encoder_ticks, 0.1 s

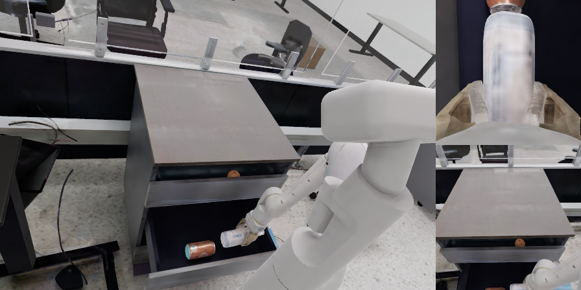R joints -3 33 35 137 -45 13 -20, 318 -116 -390, 0 22 -98, 100 1 1, 59. Camera -208 510 700, 65 -41 -64, -29 -91 29
2019,2421,2451,3606,1539,2199,1823,59

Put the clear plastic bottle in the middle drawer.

2005,2456,2431,3595,1526,2161,1797,19
